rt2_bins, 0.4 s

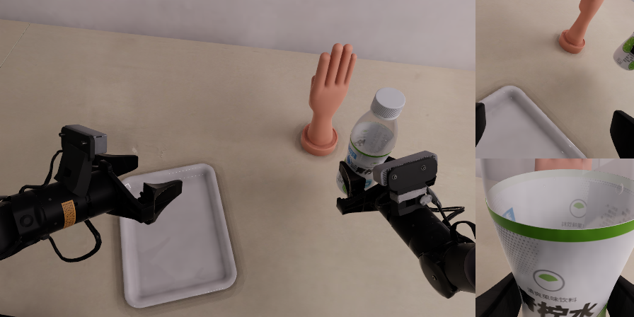R 375 -202 131, 83 47 -31, 49 -87 0, 60. L 254 124 193, 70 -52 -49, -44 -85 28, 99. Camera -8 -58 694, 53 10 -84, 19 -98 0

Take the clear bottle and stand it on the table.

0 143 101 114 128 128 105 113 115 137 122 125 154 149 0
